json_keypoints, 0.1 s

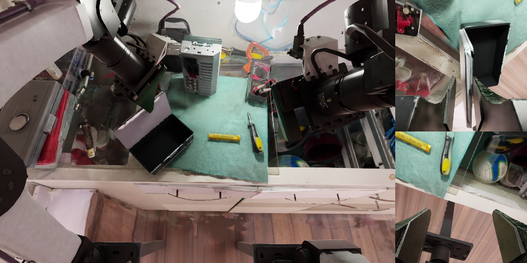R 258 -211 177, 38 13 -91, 33 -94 0, 86. L 341 120 123, 5 -36 -93, -70 -68 22, 23. Camera 59 -13 567, 43 2 -90, 1 -100 -2
{"right": {"points": [212.4, -227.4, 286.7, 240.6, -161.1, 176.9, 276.0, -261.6, 177.0]}, "left": {"points": [335.6, 162.5, 235.0, 326.5, 105.1, 127.8, 356.4, 134.0, 118.3]}}

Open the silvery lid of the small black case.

{"right": {"points": [212.4, -227.4, 286.9, 240.5, -160.9, 177.2, 276.2, -261.7, 177.3]}, "left": {"points": [344.8, 170.5, 228.0, 329.8, 112.3, 122.7, 353.6, 134.5, 112.6]}}
